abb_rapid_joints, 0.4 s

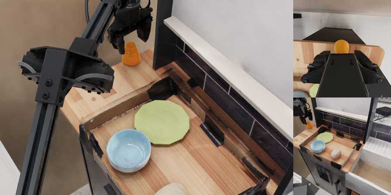R joints 40 59 -58 4 87 -54, 378 318 51, 1 2 -100, 100 4 1, 48. Camera 48 -179 604, 38 51 -77, 80 -59 0
MoveAbsJ [40.0,59.5,-57.8,4.0,86.8,-53.6], vmax, fine, tool0;
g_MoveTo 47.7;

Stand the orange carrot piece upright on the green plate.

MoveAbsJ [40.5,61.3,-54.2,4.0,81.7,-53.1], vmax, fine, tool0;
g_MoveTo 19.4;
